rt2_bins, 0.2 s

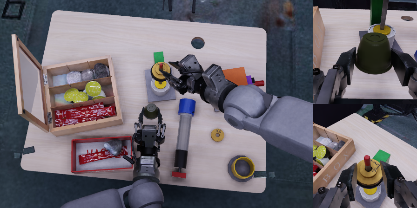R 562 0 220, 51 63 -58, 78 -62 0, 35. L 470 40 79, 94 5 -33, 5 -100 -1, 47. Camera 169 -5 1165, 29 3 -96, 9 -100 0

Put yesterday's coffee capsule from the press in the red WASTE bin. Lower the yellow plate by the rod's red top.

0 126 126 131 128 128 128 151 109 141 132 127 143 129 246
